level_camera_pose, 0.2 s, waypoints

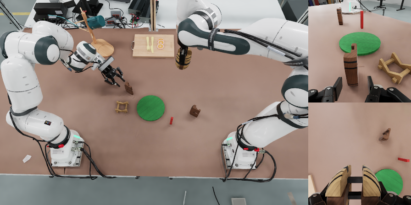R 150 755 638, 8 100 -2, -25 0 -97, 83. L -237 1047 670, 70 51 -50, -58 -1 -81, 50. Camera 1123, -1 90 44, 100 1 0
R537689410508600498475500403083 L441762418570551450442499419050

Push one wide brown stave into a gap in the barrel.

R537689410508600498475500403044 L445764417572550451444500417050
